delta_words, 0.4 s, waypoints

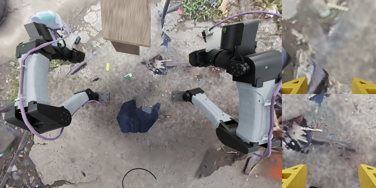R 254 481 156, -10 91 41, 97 -1 25, 52. L -350 603 202, 15 94 29, 91 -2 -42, 42. Camera 725, 0 100 -4, 100 0 0

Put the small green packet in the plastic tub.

R right 0 open 1 L right 147 down 18 near 83 tipaway 7 cw 24 tipright 6 open 6
